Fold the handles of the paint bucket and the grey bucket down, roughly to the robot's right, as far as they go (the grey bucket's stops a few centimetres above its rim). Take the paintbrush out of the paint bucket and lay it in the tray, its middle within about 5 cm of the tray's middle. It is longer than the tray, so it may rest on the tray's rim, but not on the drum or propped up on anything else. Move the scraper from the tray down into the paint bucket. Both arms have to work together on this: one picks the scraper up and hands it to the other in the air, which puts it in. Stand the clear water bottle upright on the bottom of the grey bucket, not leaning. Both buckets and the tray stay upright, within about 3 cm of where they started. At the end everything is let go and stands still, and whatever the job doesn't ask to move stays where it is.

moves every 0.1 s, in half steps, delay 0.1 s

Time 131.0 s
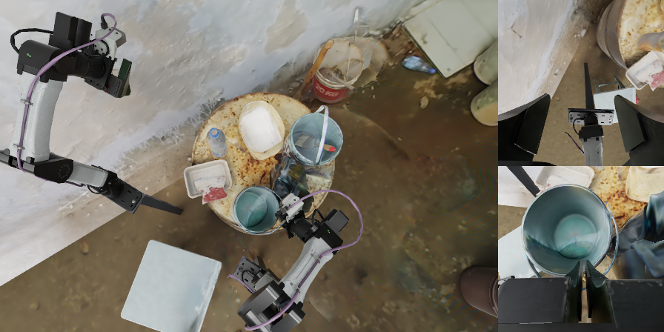C577 R521745266437551558573513567004 L404696355523590538587499451087

R478488489499502516500
R481490492497502515500
R486494492496502512500
R492496494497500508500
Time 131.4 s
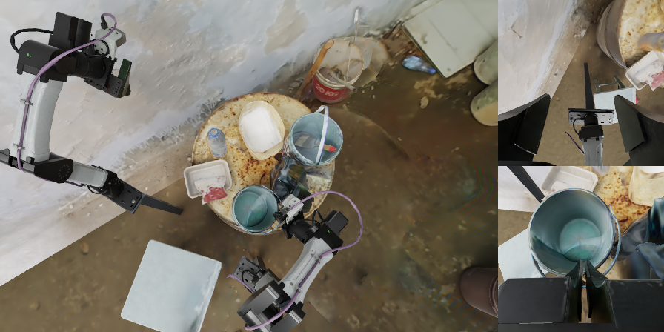C577 R519744265435548559572517567004 L404696355523590538587499451087

R495500497
hold
hold
hold
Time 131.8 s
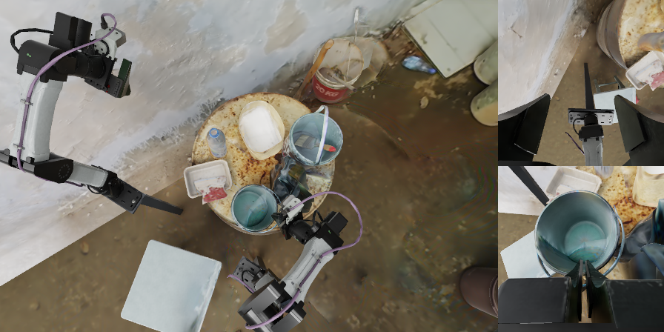C577 R518743265433546558572520567004 L404696355523590538587499451087

hold
R503486500
R503470500
R502452501499500494500
R505438506499500487500
R501412523501496478500
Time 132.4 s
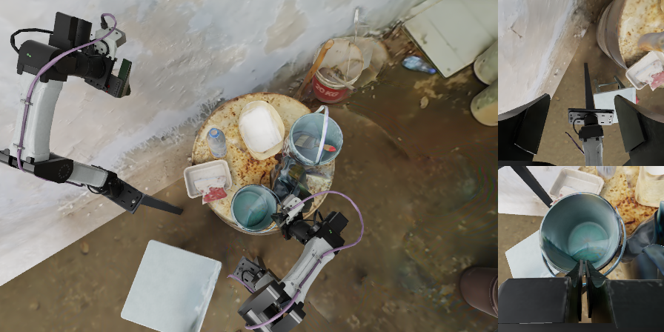C577 R518741264433546558572521567004 L404696355523590538587499451087

R496392537501494471500
R498380569506494467500
R507382591510498465500
R534406619512508465500
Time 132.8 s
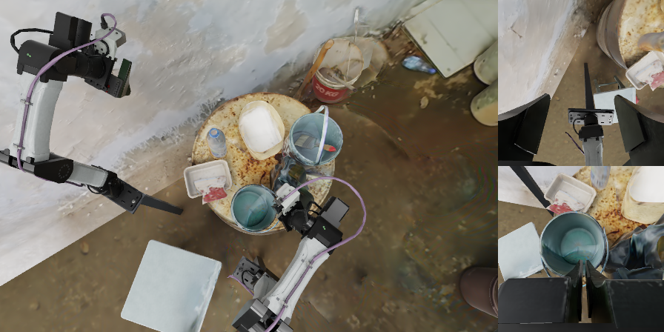C577 R517725272436554555569508572004 L404696355523590538587499451087

R561428646515514462500
R589460670518522461500
R602472682523526457500
R609476686528528454500
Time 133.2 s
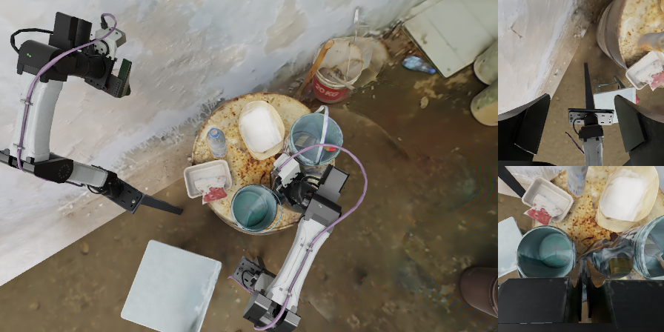C577 R522717290445562556570497571004 L404696355523590538587499451087

R612470691533528453500
R611470690536530452500
R609474686538532453500
R591484659531532456500 L535508505506506495500
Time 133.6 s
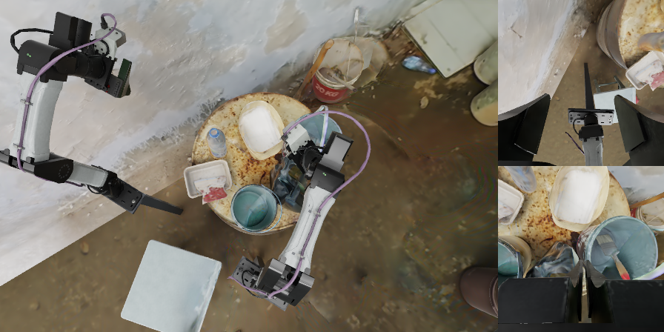C577 R536721314462567564574481564004 L404696355523590538587499451087

R577490634526530460500 L571516511512514489500
R570478595523526477500 L611538492513526485500
R571462569523520492500 L633546474514534483500
R585448550525516510500 L645550457517538480500
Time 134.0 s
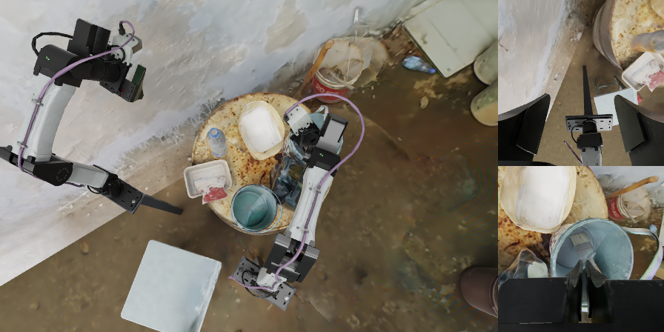C577 R543728328476571567576471558004 L415702353528589536581498442087

R600442538524512524500 L650548456517538475500
R601458527522508538500 L651550455518538474500
R588478518517502546500 L653550456520538472500
R570500512515498552500 L648554450520538472500
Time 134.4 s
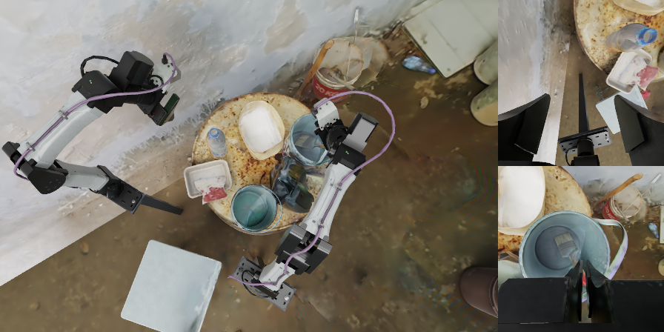C577 R560725331474563573584477549004 L437715343542586529563496423087

R560510513513494555500 L641558445520536472500
R552520512514494556500 L614562453518530478500
R549526510514494556500 L592566459514526483500
R536532508514494556500 L560556481510514490500
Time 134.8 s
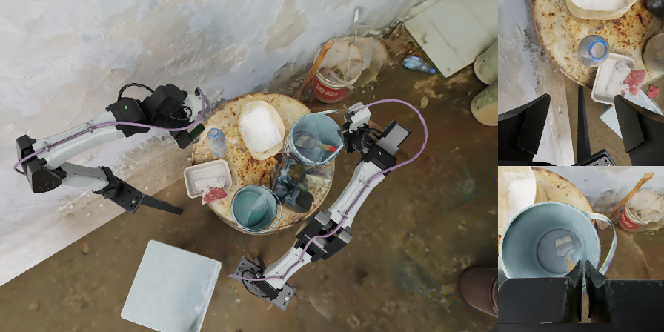C577 R574732331460552575588499547004 L455728331554581522544496410087

R530534509514494554500 L537550492508508496500
R516526509512496545500 L523528502508502496500
R508516510512496538500 L517512504506502495500
R501508508511496532500 L514504505505500496500
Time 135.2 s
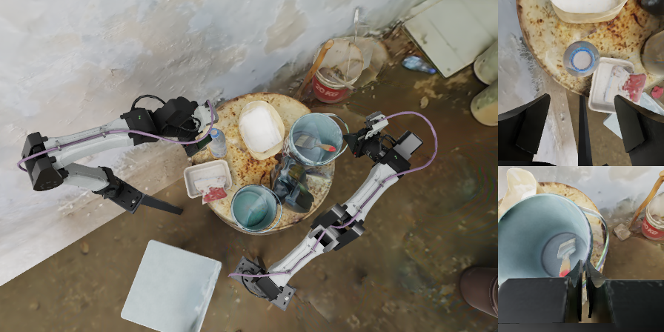C577 R581742330448539576586520547004 L460736328556580521539497408087

R505504513512498525500 L509502504
R506506509509498519500 L506504502
R507506507505500511500 L506506502
R509506509 L504506501
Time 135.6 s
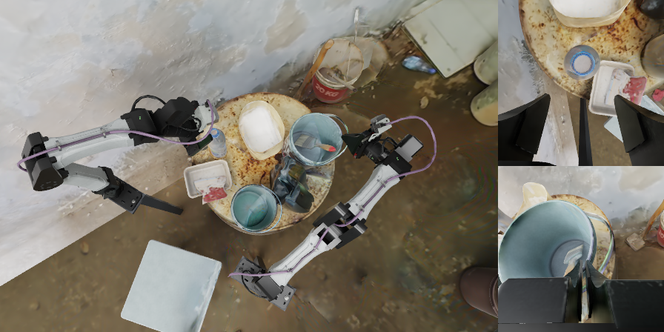C577 R580742331443528577582529550004 L461735329557579523539498408087

R509508509 L503506500
R509508509 L500506500
R507508507
R508508506
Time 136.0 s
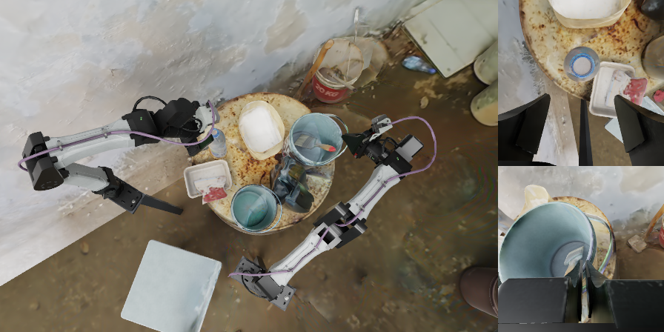C577 R580742331442527577581530550004 L461736329557579523539498408087

R507508505
R507508505
R506508502
R506508502
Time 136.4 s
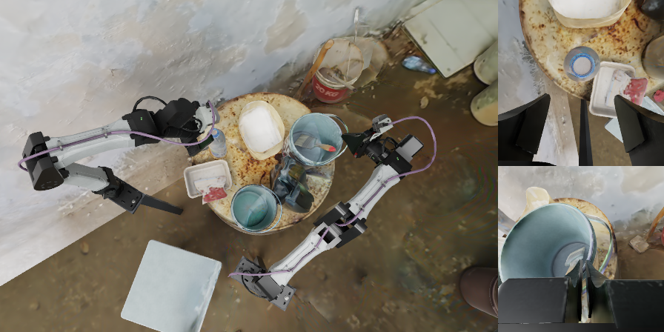C577 R580742332442526577581531550004 L461736329557579523539498408087

R506508502
R504506501
R504506501
R503506500
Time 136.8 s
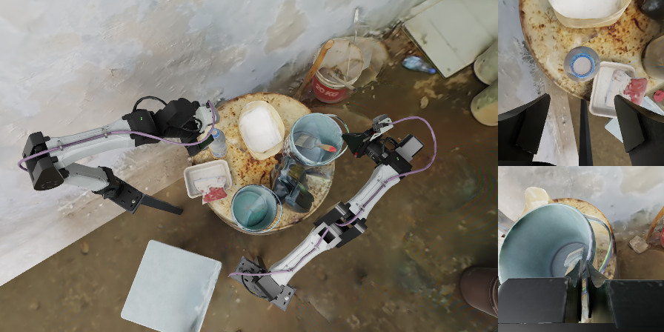C577 R581742332442526577581531550004 L461736329557579523539498408087

R503506500
R503506500
R503504500
R501504498
R501504498
R501504498
R500504500
R501504498
R500504500
R500504500
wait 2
L509518504
L519534508
L531552512
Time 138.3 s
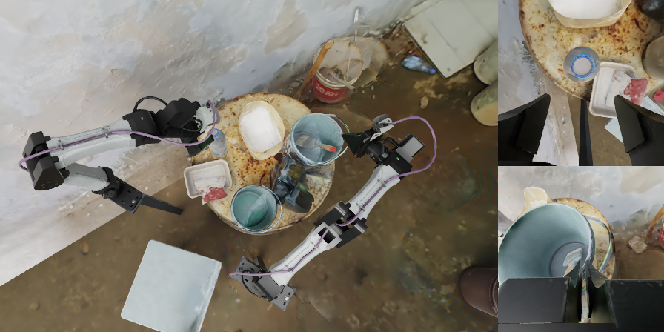C577 R581742332443526578581530550004 L462738329557579523539498408087

L536556515
L540548516
L542538517503500492500
L543534515503500492500
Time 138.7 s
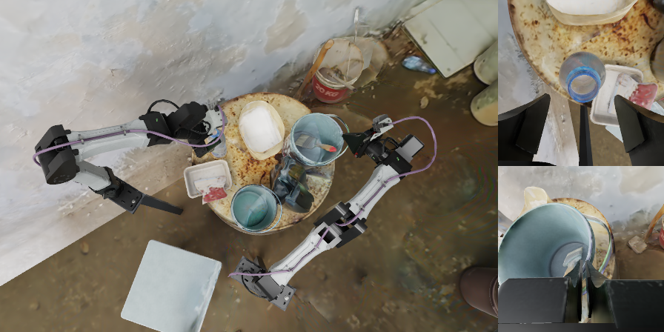C577 R581742332443526578581530550003 L465748331554581522539498408087

L541534514503500492500
L536532511503500492500
L531528507502500494500
L524512504502500494500
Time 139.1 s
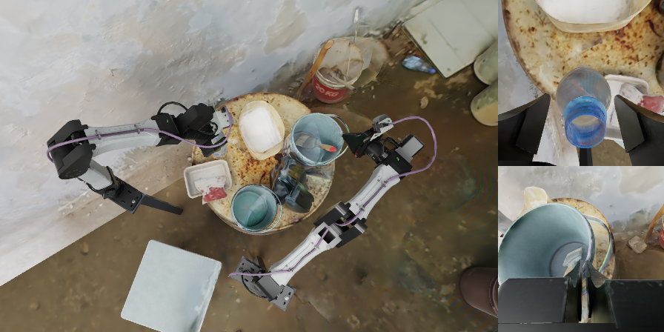C577 R581742332443526578581530550003 L470755333555581522539498408087

L518500503502500494500
L513494502502500494500
L510494500
L507496500501500496460
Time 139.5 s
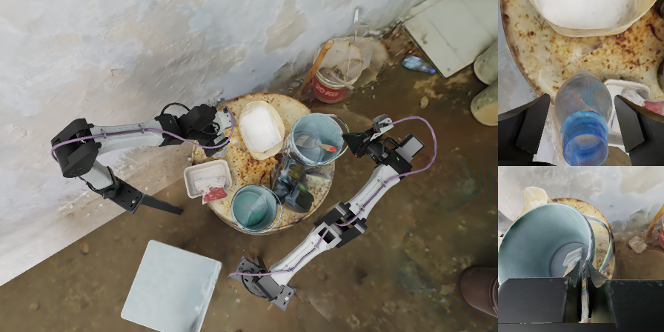C577 R581742332443526578581530550003 L471757333556580522539498408087

L506496499501500498460
L504498498501500498460
L504498498501500498460
L504498498500500500460
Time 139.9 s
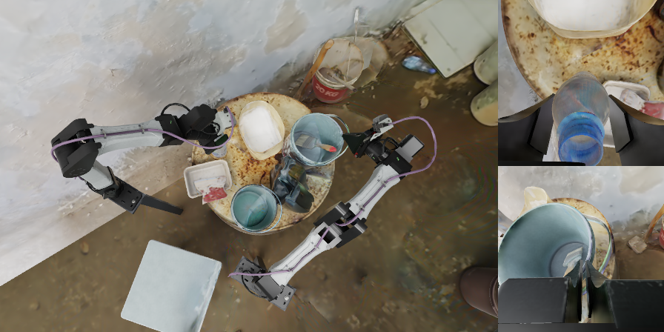C577 R581742332443526578581530550003 L472757333557579523539499408067

L503498500498500499460
L488484496497500505490
L473470493494502513490
L467446494491500516490
L463422496491500516490
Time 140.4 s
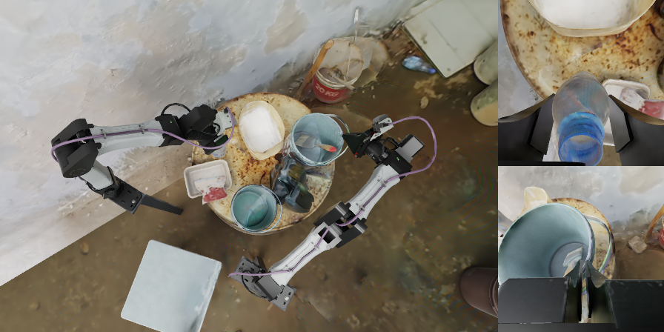C577 R581742332443526578581530550003 L471757333554581522539499408067

L478388489493502510490
L488360479498504503490
L508340454498512499490
L518334432500518497490
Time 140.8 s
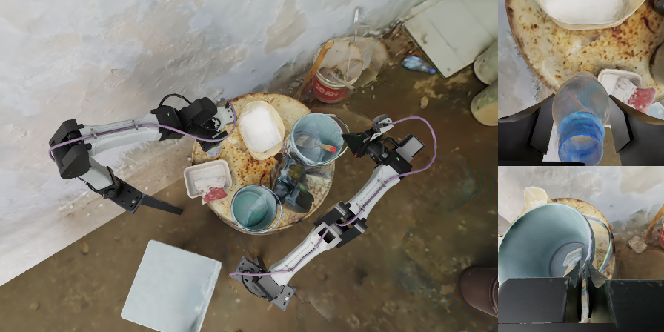C577 R581742332443526578581530550003 L470744332550584519539498408067

L526346401500524500490
L522360388499524502490
L521382383499524504490
L522398386498522506490
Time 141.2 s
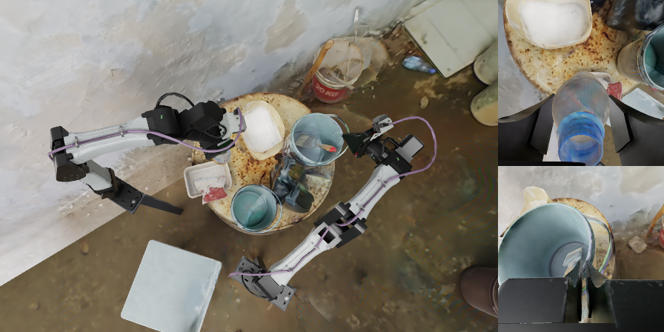C577 R581742332443526578581530550003 L480720316558580512523498403067

L530426384499522509490
L536442379499522509490
L543460376500522507490
L548468375499522504490
